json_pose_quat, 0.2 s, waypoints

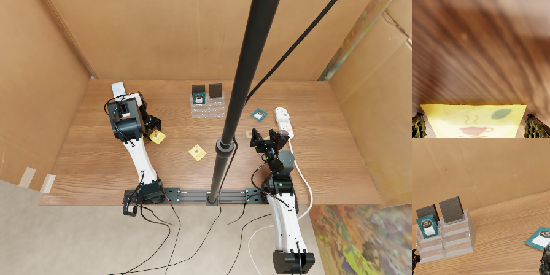R 242 -220 202, 99 15 -3, 13 -93 -35, 86. L 339 317 14, -16 -23 -96, 80 -59 1, 70. Camera -170 41 899, 48 -1 -88, -1 -100 1
{"right": {"position": [0.242, -0.220, 0.202], "rotation": [0.175, -0.714, 0.073, -0.674], "gripper": 0.086}, "left": {"position": [0.339, 0.317, 0.014], "rotation": [0.066, 0.884, 0.446, -0.124], "gripper": 0.070}}

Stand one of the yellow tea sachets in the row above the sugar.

{"right": {"position": [0.242, -0.220, 0.203], "rotation": [0.175, -0.713, 0.073, -0.675]}, "left": {"position": [0.336, 0.315, 0.010], "rotation": [0.062, 0.883, 0.448, -0.128], "gripper": 0.060}}
